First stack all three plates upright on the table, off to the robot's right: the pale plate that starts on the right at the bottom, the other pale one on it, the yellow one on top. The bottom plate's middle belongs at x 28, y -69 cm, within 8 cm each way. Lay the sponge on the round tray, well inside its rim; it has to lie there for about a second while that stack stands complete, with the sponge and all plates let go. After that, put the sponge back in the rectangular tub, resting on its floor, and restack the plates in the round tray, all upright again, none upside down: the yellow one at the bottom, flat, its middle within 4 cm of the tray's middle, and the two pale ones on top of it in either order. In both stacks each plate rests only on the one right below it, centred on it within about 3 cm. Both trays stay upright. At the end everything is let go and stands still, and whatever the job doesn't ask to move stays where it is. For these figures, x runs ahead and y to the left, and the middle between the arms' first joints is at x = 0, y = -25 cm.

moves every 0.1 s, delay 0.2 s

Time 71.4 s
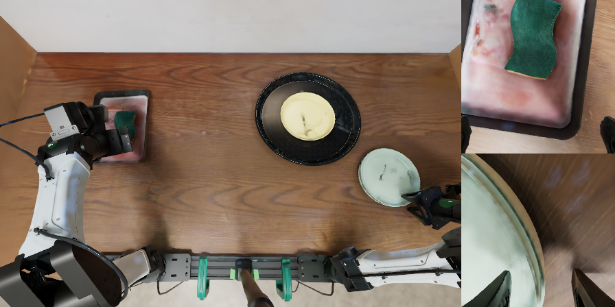C571 R632695276474593527548536420042 L417665315493586551598498517091

R501500499499500499480
R502500498499500499493
R501500498499500499493
R501500499499500499493
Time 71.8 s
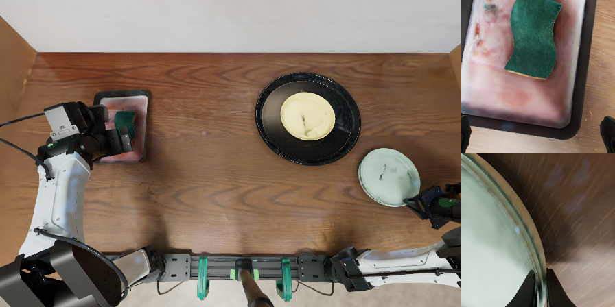C571 R632695277474593527548537420007 L417665315493586551598498517091

R502498499
R504496500
R505491502
R507486503
R509469504
R510453506
R511447507503500497493
R511445508505500495493
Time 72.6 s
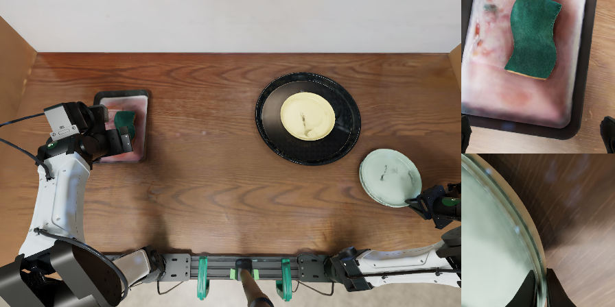C571 R632690276470593522547535419007 L417665315493586551598498517091

R510458508505500494493
R508471507505500494493
R506481506505500495493
R503483505504500496493
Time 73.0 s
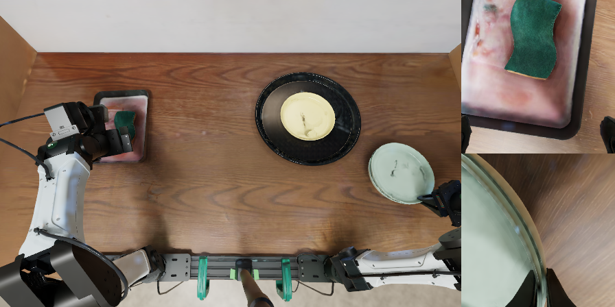C571 R634681276472593523548534419007 L417665315493586551598498517091

R503483505504500497493
R503483505504500497493
R504484505504500497493
R503489504504500497493
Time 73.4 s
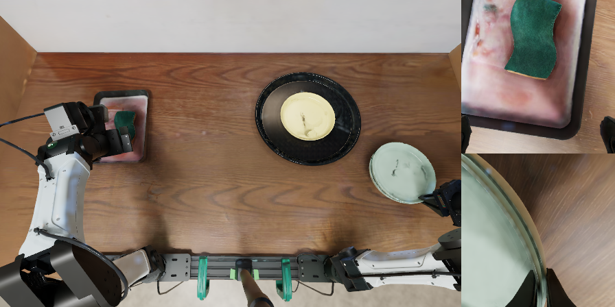C571 R634679277473593523548534419007 L417665315493586551598498517091

R501494503
R499498502
hold
hold
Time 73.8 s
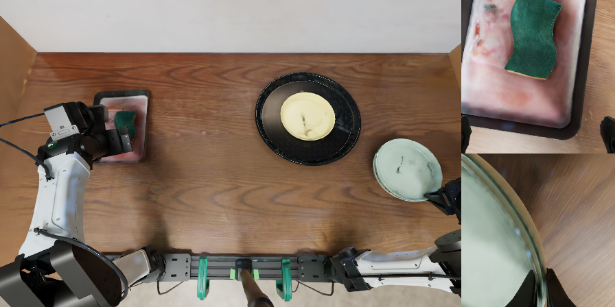C571 R635676278475593526549535420007 L417665315493586551598498517091

hold
hold
hold
R490499510500498501493
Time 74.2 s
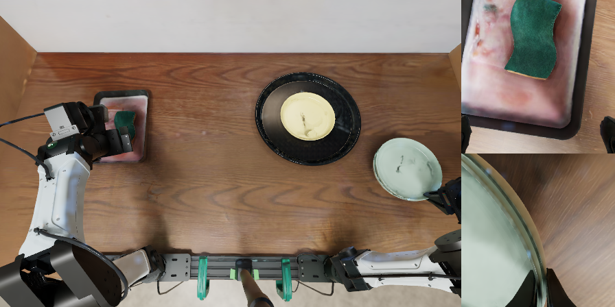C571 R635676278475593527549536420007 L417665315493586551598498517091

R480497521500496501493
R463495539500492501493
R450495550500490502493
R442499556500490502493
R441504556500491503493
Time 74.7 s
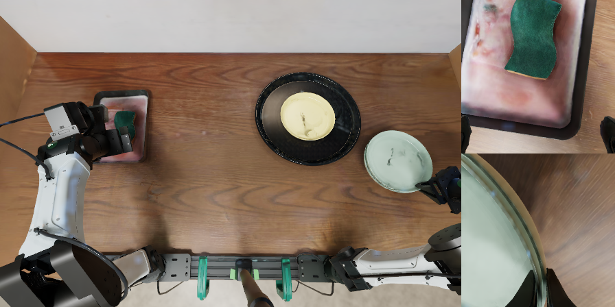C571 R626674289473593524558536427007 L417665315493586551598498517091

R441506554499493504493
R442507554498493504493
R444507556498493504493
R447509560498493503493
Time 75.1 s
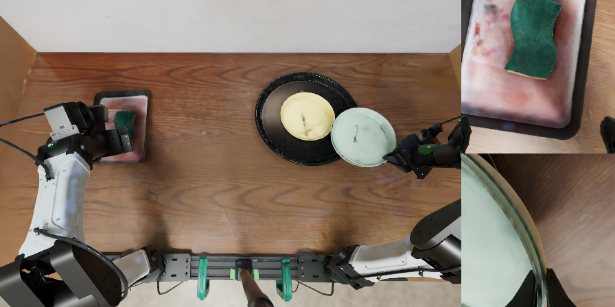C571 R608673306469593522569537437007 L417665315493586551598498517091

R448514560497492503493
R448518560498492502493
R465533542498496502493
R481546524497500501493
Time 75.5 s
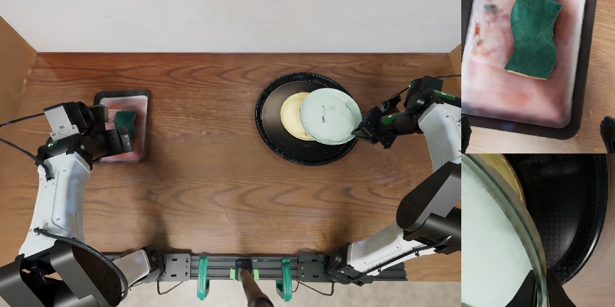C571 R589674326465592517576539448007 L417665315493586551598498517091

R494544508495503501493
R500540499494504501493
R501535494493503501493
R501532495494502501493
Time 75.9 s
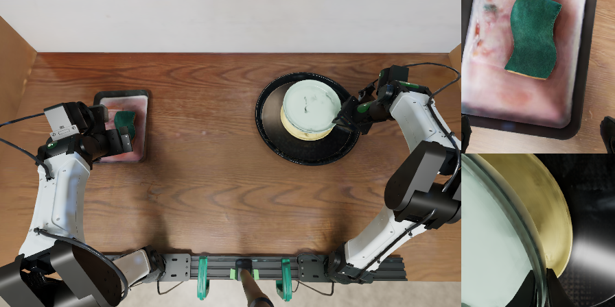C571 R582682337463591519578541453007 L417665315493586551598498517091

R501528494494502501493
R500525493494502501493
R500522493494502500493
R500522493494502500493
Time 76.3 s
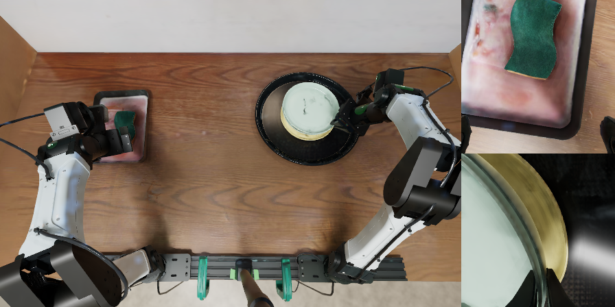C571 R582685337463591519578541453007 L417665315493586551598498517091

R501522493494502500493
R501521493494502500493
R501518492495502500493
R501511495497501500493
R502504498
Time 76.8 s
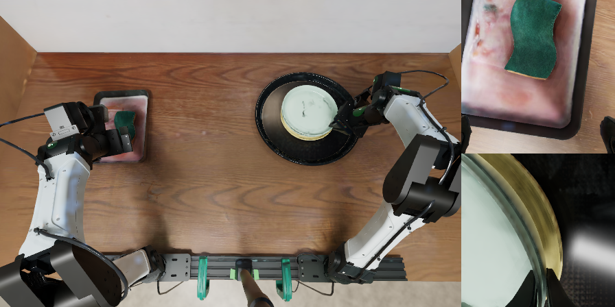C571 R581689336463591515577540450007 L417665315493586551598498517091

hold
hold
hold
R500500501500500500537
R500499501500500500537
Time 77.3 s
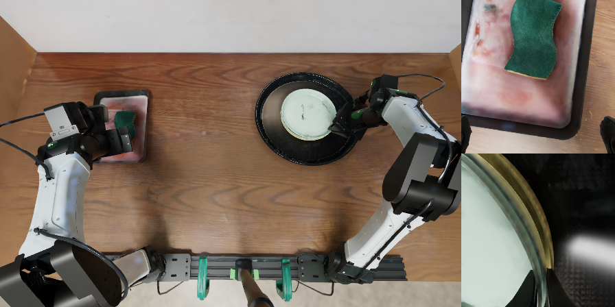C571 R582690335463592515577539449007 L417665315493586551598498517091

R500499501500500500524
hold
R504489498
R508478496
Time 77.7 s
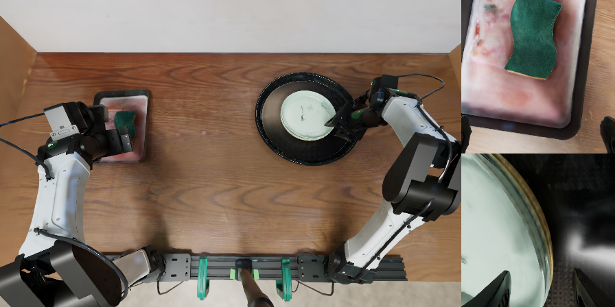C571 R582690335463592515577539449043 L417665315493586551598498517091

R519460494501500499540
R531443498504499498540
R541436502507498498528
R545435505510497497509
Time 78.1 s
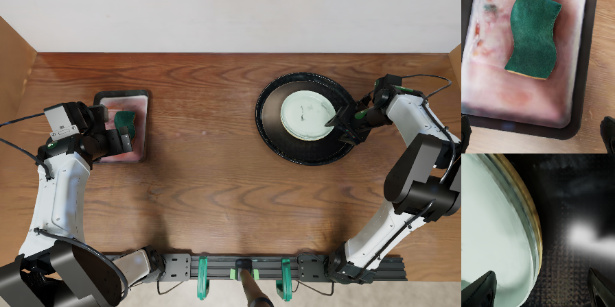C571 R585685331461592507575536444082 L417665315493586551598498517091

R537448505510496497504
R527462504507496498500
R513479502504496499500
R505490503503496499500
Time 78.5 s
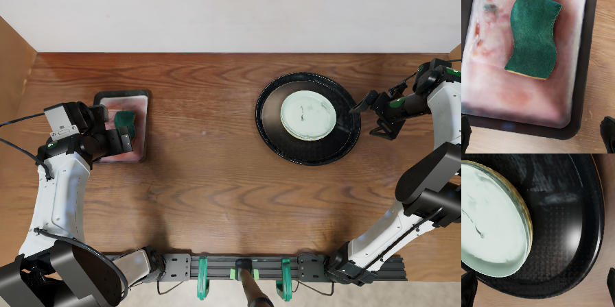C571 R598668332463592514575538446090 L417665315493586551598498517091

R501497501502497500500
R501497501
R501496500
R501496500
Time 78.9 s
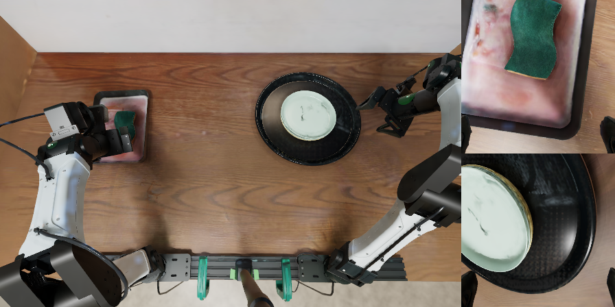C571 R599666332463592514576538448090 L417665315493586551598498517091

R501497501
R501497501
hold
hold
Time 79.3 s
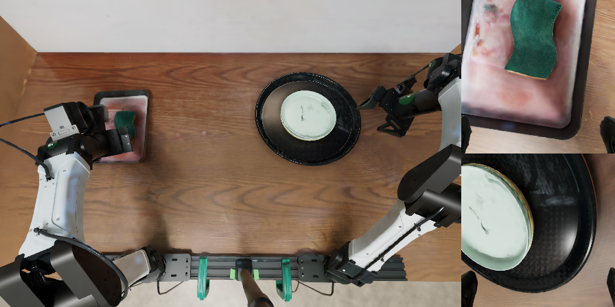C571 R600665332463592515577539450090 L417665315493586551598498517091

hold
hold
hold
hold
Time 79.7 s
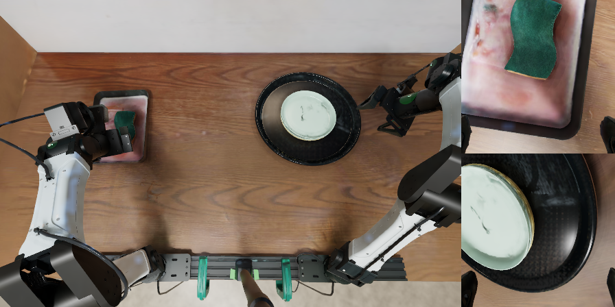C571 R600665332463592515577539450090 L417665315493586551598498517091

hold
hold
hold
hold
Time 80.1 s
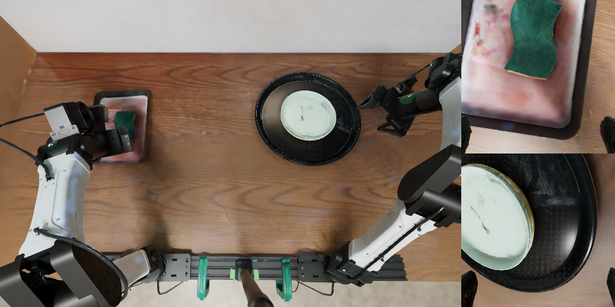C571 R600665332463592515577539450090 L417665315493586551598498517091

hold
hold
hold
hold
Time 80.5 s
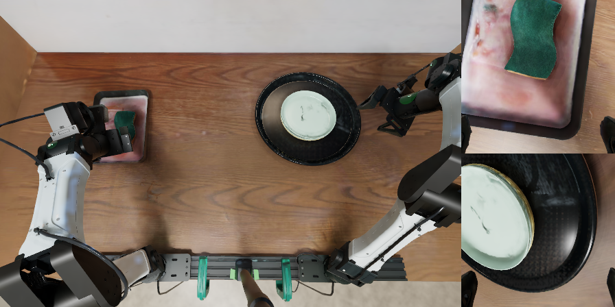C571 R600665332463592515577539450090 L417665315493586551598498517091

hold
hold
hold
hold
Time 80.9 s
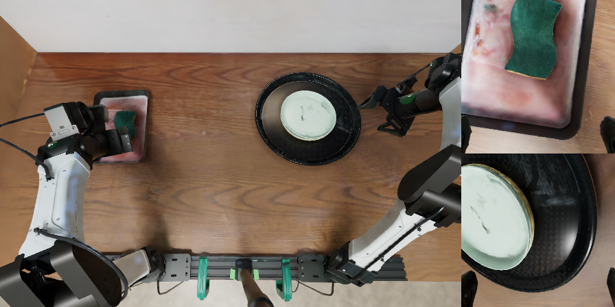C571 R600665332463592515577539450090 L417665315493586551598498517091

done
